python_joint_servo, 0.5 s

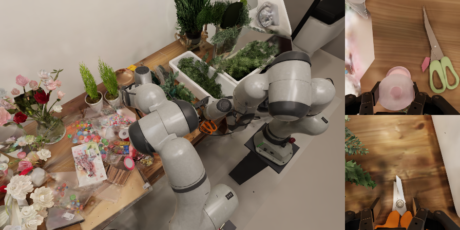R joints -93 -29 126 -163 -19 196 66, 377 -137 12, 38 -10 -92, -15 -99 5, 62. L joints -8 39 -12 -98 17 140 -36, 658 90 65, 10 2 -99, 9 -100 -1, 59. Camera 37 413 1049, 40 -35 -85, -67 -74 0
right.servo_j([-1.625, -0.505, 2.197, -2.837, -0.333, 3.421, 1.146])
right.gripper.move(0.062)
left.servo_j([-0.144, 0.678, -0.210, -1.713, 0.291, 2.441, -0.624])
left.gripper.move(0.059)

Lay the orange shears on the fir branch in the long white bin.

right.servo_j([-1.609, -0.493, 2.181, -2.844, -0.331, 3.416, 1.142])
right.gripper.move(0.000)
left.gripper.move(0.019)
